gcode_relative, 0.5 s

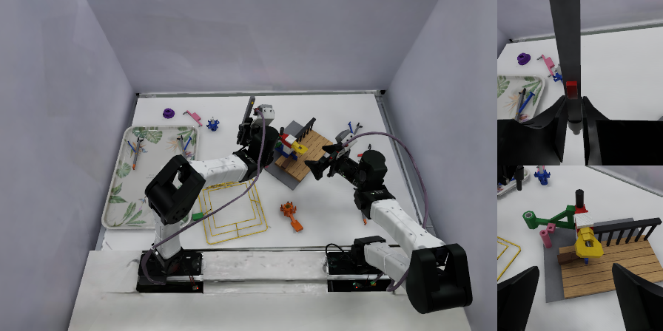R 309 -174 191, 76 64 -15, 64 -76 0, 82. L 425 64 196, 95 27 -13, 22 -93 -30, 14. Camera -173 54 959, 50 0 -87, -1 -100 0

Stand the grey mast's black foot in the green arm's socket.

T1 G91 G1 X0.0 Y0.0 Z0.0 A0.0 B0.0 C0.0 S83.0
T2 G91 G1 X-34.8 Y-25.8 Z-5.9 A-7.9 B-6.0 C3.4 S0.0
